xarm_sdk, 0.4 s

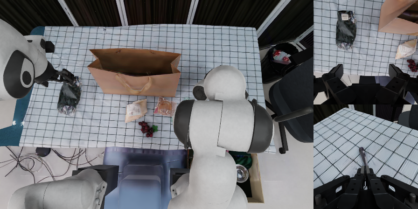R 580 -417 63, 54 -52 -66, -75 -65 -11, 1. L 394 295 359, 0 0 -100, 10 -100 0, 85. Camera 153 -82 1026, 26 1 -97, 4 -100 0
right.set_servo_cartesian([580.4, -417.1, 63.3, -170.8, -47.7, -56.2])
right.set_gripper_position(14)
left.set_servo_cartesian([393.7, 295.2, 358.8, -179.8, -0.2, 5.6])
left.set_gripper_position(850)

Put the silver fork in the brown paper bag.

right.set_servo_cartesian([579.7, -418.1, 50.1, -180.5, -52.3, -38.4])
right.set_gripper_position(0)
left.set_servo_cartesian([393.9, 295.3, 358.8, -179.8, -0.2, 5.6])
